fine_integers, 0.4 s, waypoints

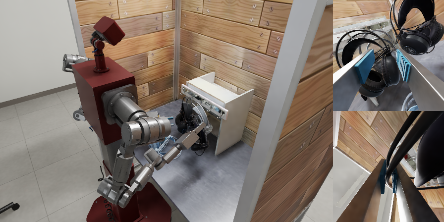R 388 -245 352, 94 7 33, 20 69 -70, 8. L 378 2 229, 78 -60 17, -47 -74 -48, 38. Camera -288 -869 1057, 48 67 -56, 81 -58 0
38808,-24521,35175,-5510,11320,-6588,831,37762,192,22894,16346,-10788,23085,3847

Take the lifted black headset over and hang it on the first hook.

36751,-21384,35716,-4919,11977,-7237,0,36982,-5008,31261,13684,-13023,25540,2040
